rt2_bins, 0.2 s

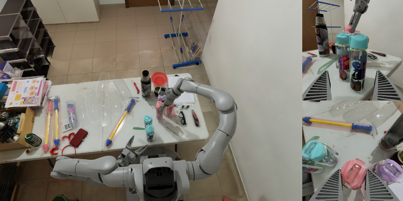R 564 -82 233, 12 37 -92, 95 -32 -1, 60. L 320 95 142, 76 -60 -24, -62 -78 1, 114. Camera -167 40 1472, 53 -3 -84, -8 -100 -1

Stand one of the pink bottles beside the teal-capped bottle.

0 127 140 128 129 127 109 143 128 128 128 128 128 128 11
